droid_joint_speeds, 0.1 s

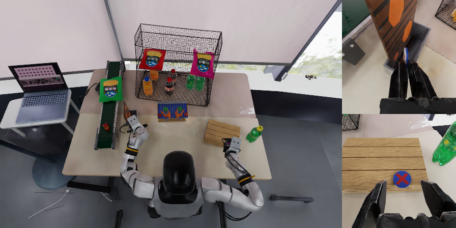R joints 27 -72 -19 -31 91 23 -36, 265 -318 104, 76 -24 -60, -30 -96 0, 49. L joints -38 37 -11 3 -80 35 70, 398 244 92, 69 42 -59, 55 -83 6, 3. Camera -146 44 1126, 51 -2 -86, -1 -100 2

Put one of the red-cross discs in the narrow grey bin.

[0.00, 0.00, 0.00, 0.00, 0.00, 0.00, 0.00, 0.39, -0.01, -0.02, -0.05, 0.19, 0.12, -0.08, -0.19, 1.00]
